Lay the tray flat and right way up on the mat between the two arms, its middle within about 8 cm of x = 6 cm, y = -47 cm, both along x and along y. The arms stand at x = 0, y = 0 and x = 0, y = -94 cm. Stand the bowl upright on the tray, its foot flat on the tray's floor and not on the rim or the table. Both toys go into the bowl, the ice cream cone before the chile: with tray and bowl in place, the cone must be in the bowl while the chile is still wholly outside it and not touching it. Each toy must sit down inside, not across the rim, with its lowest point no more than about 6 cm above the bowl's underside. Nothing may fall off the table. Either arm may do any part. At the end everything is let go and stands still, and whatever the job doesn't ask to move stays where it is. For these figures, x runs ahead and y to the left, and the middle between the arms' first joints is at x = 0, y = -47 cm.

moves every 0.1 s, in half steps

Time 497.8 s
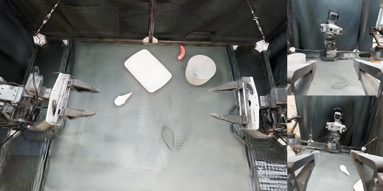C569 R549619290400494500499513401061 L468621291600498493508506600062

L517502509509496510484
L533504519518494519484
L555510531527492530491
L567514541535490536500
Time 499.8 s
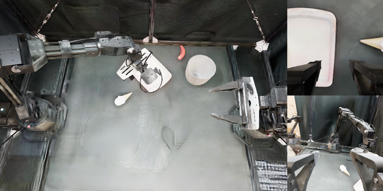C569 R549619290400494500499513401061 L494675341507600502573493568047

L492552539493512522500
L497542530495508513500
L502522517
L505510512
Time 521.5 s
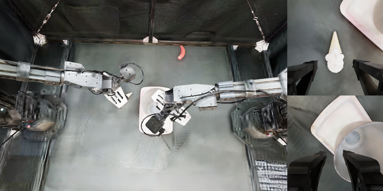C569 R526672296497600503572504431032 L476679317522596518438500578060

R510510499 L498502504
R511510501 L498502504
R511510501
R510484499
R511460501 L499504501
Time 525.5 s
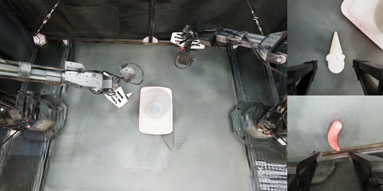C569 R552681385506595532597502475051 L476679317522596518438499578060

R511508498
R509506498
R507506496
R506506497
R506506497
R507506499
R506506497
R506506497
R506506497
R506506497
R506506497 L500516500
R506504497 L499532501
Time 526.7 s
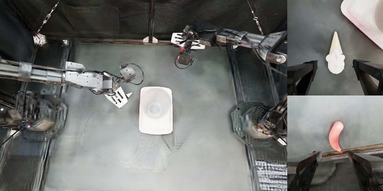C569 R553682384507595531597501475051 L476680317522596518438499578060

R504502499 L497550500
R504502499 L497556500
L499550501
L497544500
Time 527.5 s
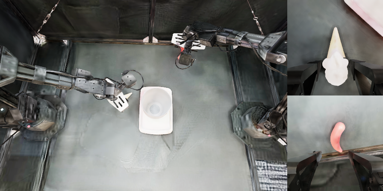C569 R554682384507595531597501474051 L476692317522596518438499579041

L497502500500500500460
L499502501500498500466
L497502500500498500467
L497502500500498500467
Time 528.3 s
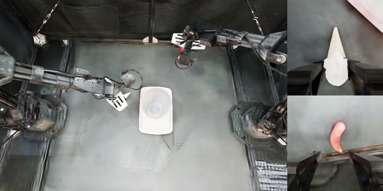C569 R554682384507595531597501474051 L474691317520596518438498578033

L508404500
L511400501
L511404501
L511426501
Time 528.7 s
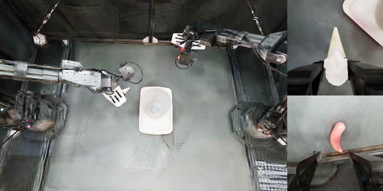C569 R554682384507595531597501474051 L474675317520596518438498578033

L511444501
L511464501
L510476499
L510482499
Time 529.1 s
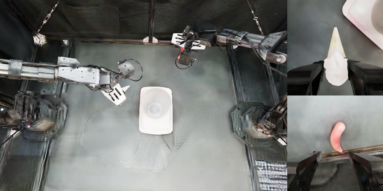C569 R554682384507595531597501474051 L474672317520596518437498578033

L511484501
L511484501
L511484501
L511484501
L511484501
L511484501
L511484501
L508490500
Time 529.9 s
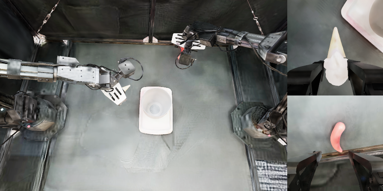C569 R554682384507595531597501474051 L475670317521596518438499578033

L506494500
hold
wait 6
L522478491493490504490
L543458482487480509490
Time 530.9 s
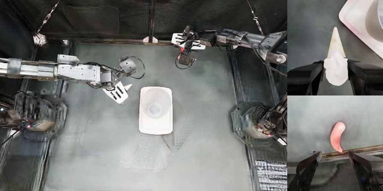C569 R554682384507595531597501474051 L478667317521596517435501576033

L567436469478470515490
L580424463472464520490
L591420458469460523490
L597422455466456525490
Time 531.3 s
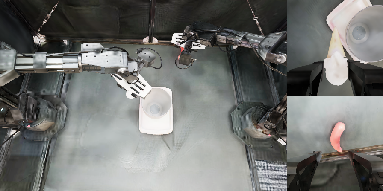C569 R554682384507595531597501474051 L493654311508600504420504560033

L594454455468456524490
L590484456468458524490
L575532464472464520490
L561566472477470516490
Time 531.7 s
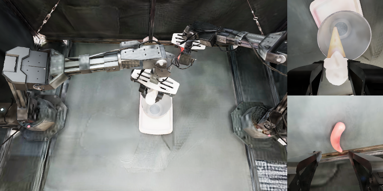C569 R554682384507595531597501474051 L509653303496599487408501539033

L539592483483478511490
L523602493490484507490
L507600502496490504490
L494600503497494506490
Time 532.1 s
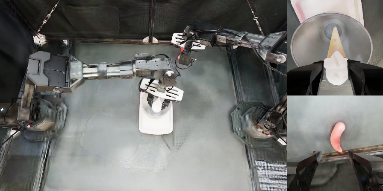C569 R554682384507595531597501474051 L514670301495598481405501532033

L490580504498496504490
L488566505
L488544505
L487532504
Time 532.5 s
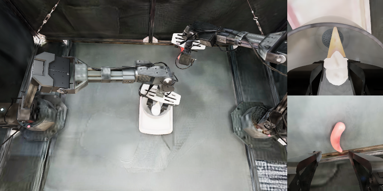C569 R554682384507595531597501474051 L514680301495598481405501531033

L486518505498498504514
L487510506498498504514
L487506504498498504512
L488504505
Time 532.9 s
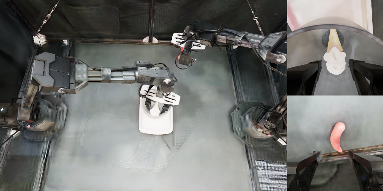C569 R554682384507595531597501474051 L514681301495598481405501531045

L488506505
L488504505
L488480505
L493454504
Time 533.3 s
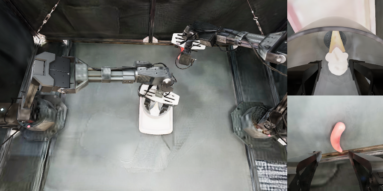C569 R554682384507595531597501474051 L513681301492598480405499531045

L500418503
L507390502
L497380508500494494500
L484380512500492494500
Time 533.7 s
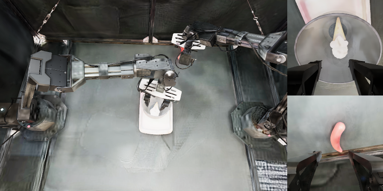C569 R554682384507595531597501474051 L512668302491597480405497530045

L459400524502488493500
L437420535503484494500
L407452547502480496500
L387480554501478499500
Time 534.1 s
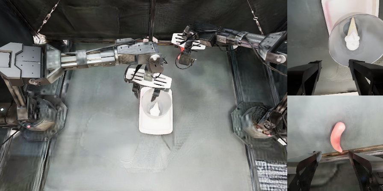C569 R554682384507595531597501474051 L500657307494598480402499521045

L378496559500478497500
L374504558500480500500
L389508550500482500500
L405508541500484500500
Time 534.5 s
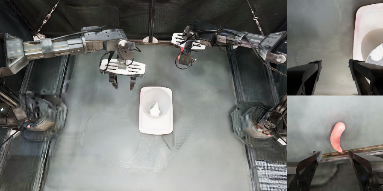C569 R554682384507595531597501474051 L482657316497598479401499510045

L431508528500490500500
L451506518500494500500
L473504506
L487502501
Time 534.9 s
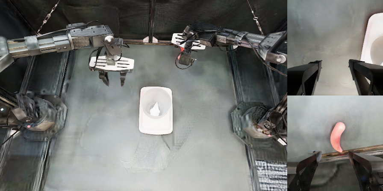C569 R554682384507595531597501474051 L473658320499598479400500505045

L494502500
L496502498
L496502498
L494502500
L496500498
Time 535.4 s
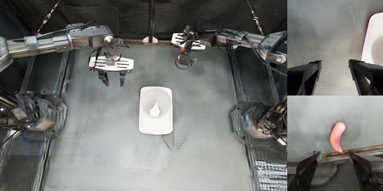C569 R554682384507595531597501474051 L473658320499598479400500505045

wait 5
R499518501500496500500
R497538500500492500500
R500554500500490500500
R501560499499492499500
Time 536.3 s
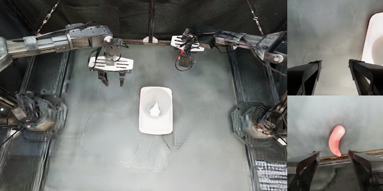C569 R553687384505595532598502478051 L472658320499598479400500505045

R504548499
R504536499
R506524500500500497460
R506516500500500497460
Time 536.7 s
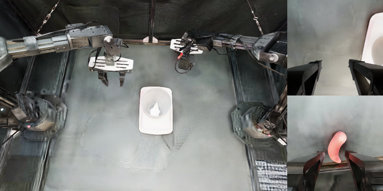C569 R553691384505595532598502480030 L472658320499598479400500505045

R507512499499500499462
R506512497497500497480
R506510497499500499480
R504512496499500499480
R504490499
R506468497
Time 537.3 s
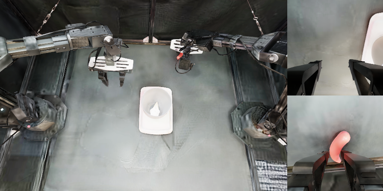C569 R553691384505595532598501480021 L472658320499598479400500505045

R503438497
R498408504
R494400508
R495404507
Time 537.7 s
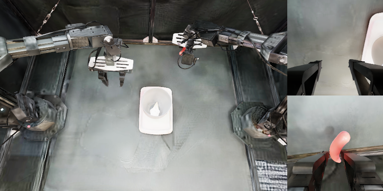C569 R554679384507595531598499480021 L472658320499598479400500505045

R497426506
R497444506
R497466506
R495478507
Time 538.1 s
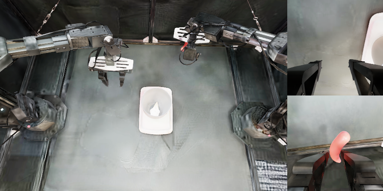C569 R554672383507595531598499480021 L472658320499598479400500505045

R495486507
R495486507
R495486507
R495488507
R495486507
R495486507
R495488507
R497488506
R497488506
R495488507
R495488507
R497488506
R497488506
R495488507
R495488507
R497488506
R495488507
R497488506
R495488507
R495488507
R495488507
R497488506
R497488506
R485472484497500503490
R475456461493500504490
R459434432488500505490
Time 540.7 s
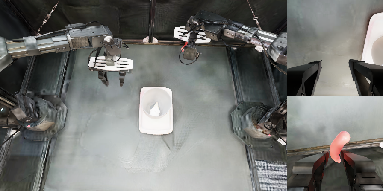C569 R553668380507596527598499479021 L472658320499598479400500505045

R446422411484498506490
R437416392483496508490
R435418384480498508490
R434432377478498506490
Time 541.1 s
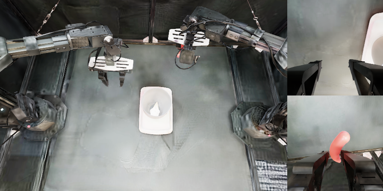C569 R543656361504599515598499480021 L472658320499598479400500505045

R431444371477498507490
R430462366478498509490
R429476362478498509490
R427484358477498507490
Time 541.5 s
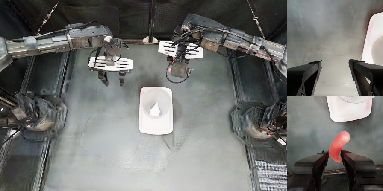C569 R534651342502600504598499481021 L472658320499598479400500505045

R426488356477498507490
R430500364476498506490
R433514369477498505490
R446538393479498503490
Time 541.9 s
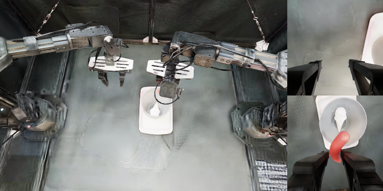C569 R521651316498599489598500482021 L472658320499598479400500505045

R453554413481498503490
R470582443484500504490
R485604465487500501490
R494608481493500498490
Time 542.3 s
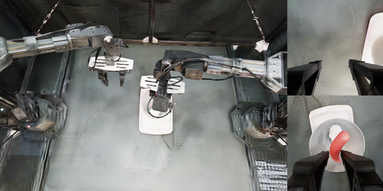C569 R516664307495598481598501482021 L472658320499598479400500505045

R498600489
R499582490
R499566490
R499548490
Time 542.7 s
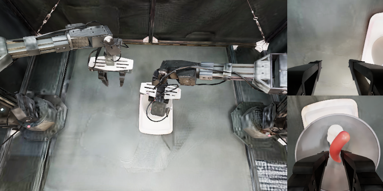C569 R516676307496598481598501482021 L472658320499598479400500505045

R502536490
R502524490496500498514
R502516490497500497514
R500512492497500497512
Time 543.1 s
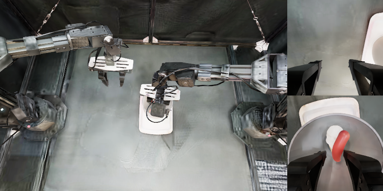C569 R516679307495598481598501482033 L472658320499598479400500505045

R500510492
R502510493
R500508492
R500480494
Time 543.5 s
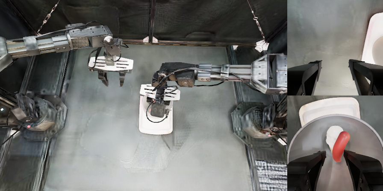C569 R516679307496598481598501482034 L472658320499598479400500505045

R499452493
R502416493
R505388493
R526380490
